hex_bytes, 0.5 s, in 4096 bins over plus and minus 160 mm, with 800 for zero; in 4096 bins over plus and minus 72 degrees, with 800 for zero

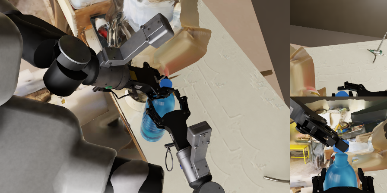R 110 622 350, -38 -7 92, 93 0 38, 70. L 102 554 353, 76 60 27, 33 0 -94, 30. Camera 851, 8 87 49, 100 -10 0

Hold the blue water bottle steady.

80D8037FE7FB8037FAC198038008017FC7FF803FFF
